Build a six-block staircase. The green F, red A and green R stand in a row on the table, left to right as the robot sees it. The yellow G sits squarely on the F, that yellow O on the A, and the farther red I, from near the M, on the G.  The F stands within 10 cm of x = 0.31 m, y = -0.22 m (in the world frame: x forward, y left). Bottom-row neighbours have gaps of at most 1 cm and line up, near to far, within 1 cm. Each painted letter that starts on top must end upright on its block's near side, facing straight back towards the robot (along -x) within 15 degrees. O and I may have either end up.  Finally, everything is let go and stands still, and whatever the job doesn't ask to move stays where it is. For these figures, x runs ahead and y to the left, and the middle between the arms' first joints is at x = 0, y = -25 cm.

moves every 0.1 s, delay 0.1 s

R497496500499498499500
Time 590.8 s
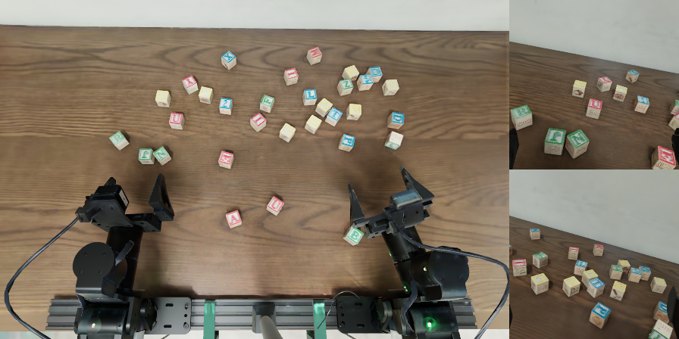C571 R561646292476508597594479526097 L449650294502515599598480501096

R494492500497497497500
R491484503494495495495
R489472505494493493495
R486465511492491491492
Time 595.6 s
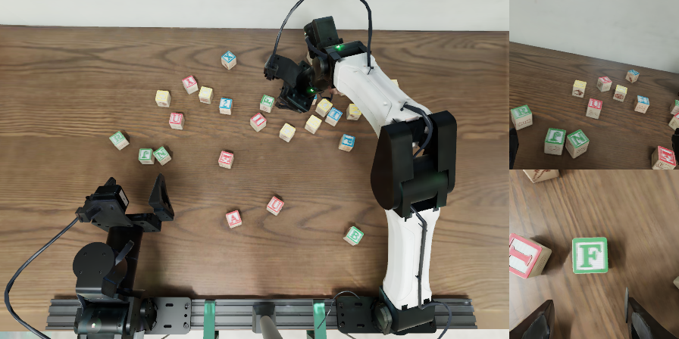C571 R521679354456588519538499592043 L449650294502515599598480502096

R492501501500498502500
R492502499500498502500
R492502500500497502500
R492502499500497502500
R492502500500498502500
R492502499500498502500
R492502499500498502500
R492502499500498502500
R492502499499498502500
R493502499499498502500
R494502499
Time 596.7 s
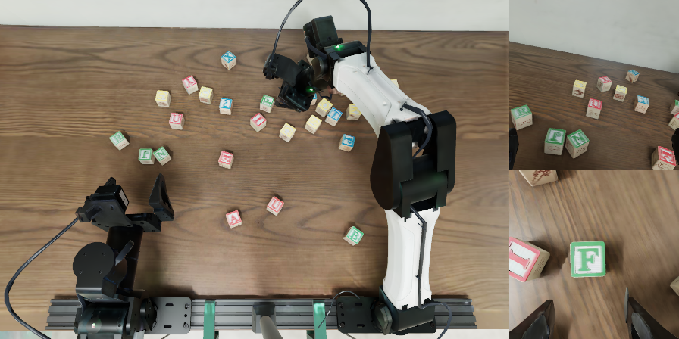C571 R521679355455587520538498593043 L449650294502515599598480502096

R494502500
R495502500
R495502500
R495502500
R495502500
R495502500
R495501500
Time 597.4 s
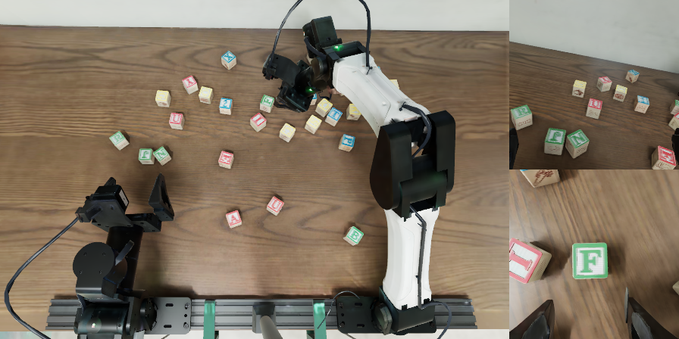C571 R520680354455587519538499593043 L449650294502515599598480502096

R496500501
R496500501
R496500501
R496500501
R496508498499500500500 L500496500498500501500
R497515496498501499500 L499492501496500502500
R494520497 L499484503493500502500
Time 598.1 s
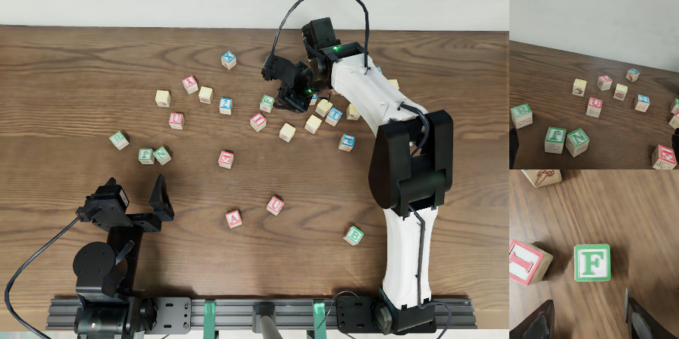C571 R520680354454587519537499593043 L449651294502517598598480502096

R493525498497503499500 L499471505493501503500
R491531497496503499500 L499464510490501505493
R490534497496504499500 L499462514487502506493
R491528499497503499500 L499462521486502506493
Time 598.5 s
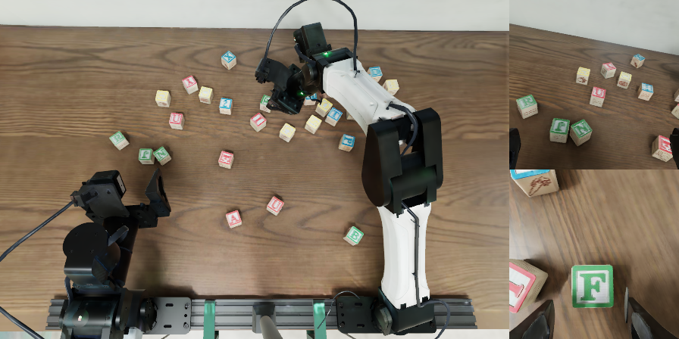C571 R515685356453586520537498593043 L449646295501532595598482505092

R493521501498503499500 L499462526486503506500
R497515502 L499465531487503506494
R499509503 L499467535487503506495
R501504503 L499473539487503505494
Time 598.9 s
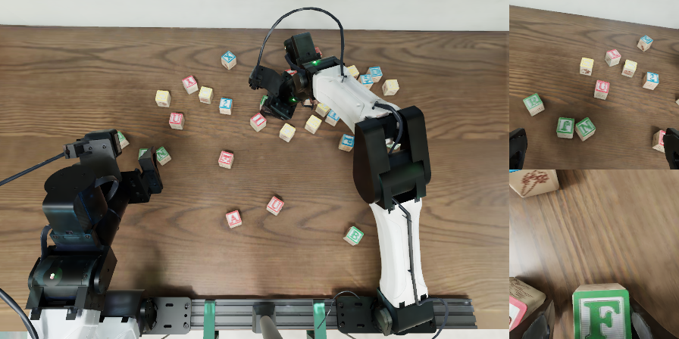C571 R512692355453586518537501593043 L449637305501555584599489506083

R501502503 L498479543487504505500
R502502503 L498485531492503504500
R502502503 L498490531493503504495
R502502503 L498492534491503503495
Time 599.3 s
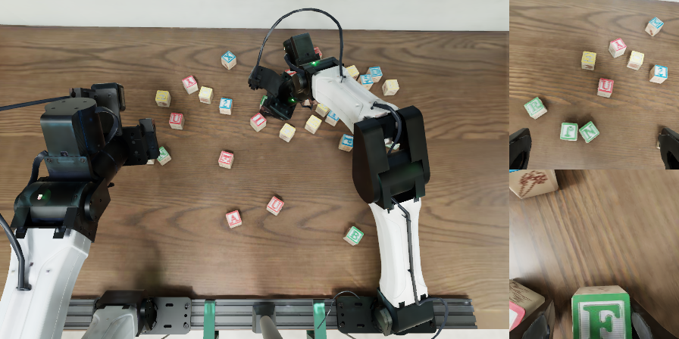C571 R512692356453586518537501593043 L448636315500568574600494506079

R502502503 L498493534492503503500
R502502503 L497500534491503503500
R502502503 L496502536491503503500
R502502502 L496503536492503502500
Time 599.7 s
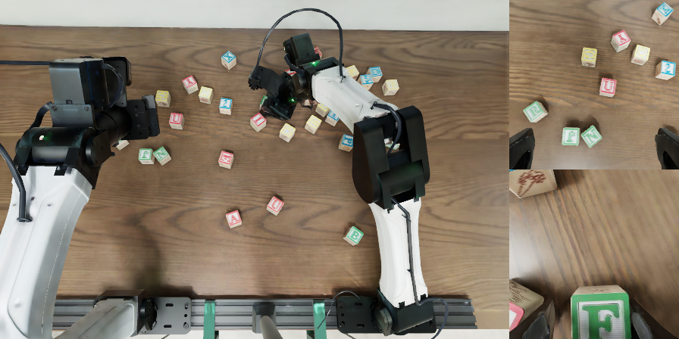C571 R512692356453586519538501593043 L448638325500577563600497504076

R501501502 L496510535491503502493
L496512535490504502493
L496514536490504502500
L496519535490504502495
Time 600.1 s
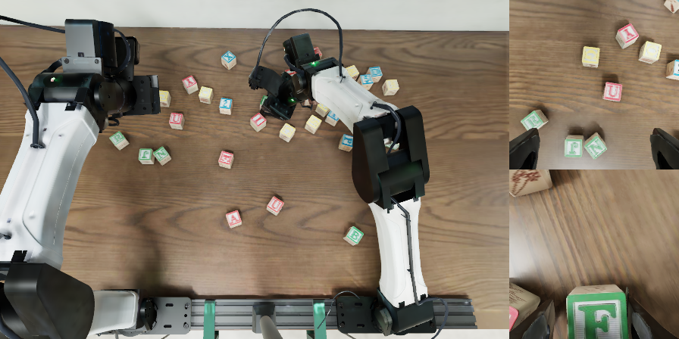C571 R512693356454587519539500592043 L448644336499586551600499502070

L496522533491504501495
L496524533491504501500
L496529530490504501500
L497531528491504501500
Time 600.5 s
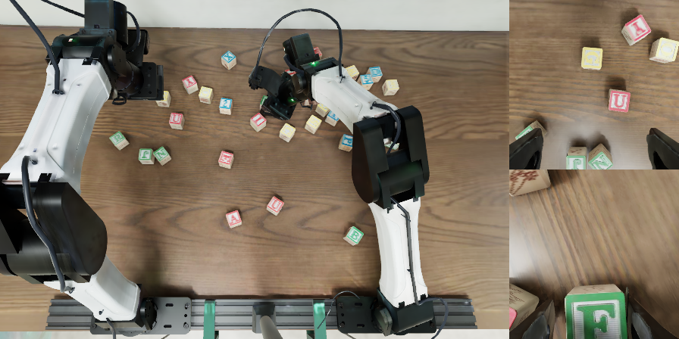C571 R513693356454587519539500592043 L447654345499593538600501499065

L497533526490504501500
L497520519494503500500
L497520518496503500494
L497519516496503500494
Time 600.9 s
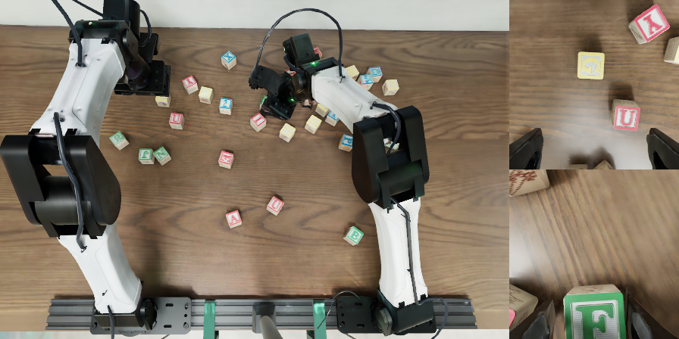C571 R513693356454587520539500592043 L447665351499596526600502496064

L498523516495502500500
L498525512494502500500
L497515509497502500500
L498510508499502500500
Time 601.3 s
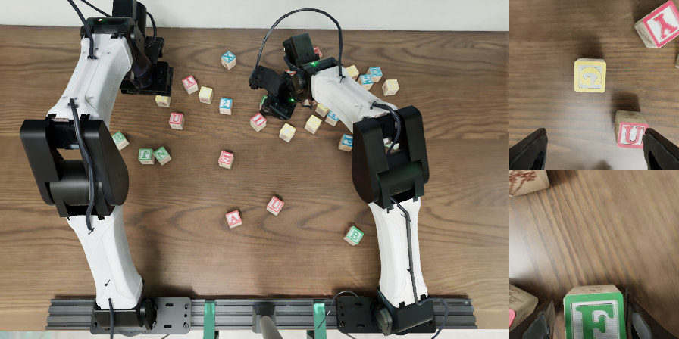C571 R513693356454587520539500592043 L447673354499598520600502495060

L498507508499501500500
L497510507
L497512506498501499500
L497512505
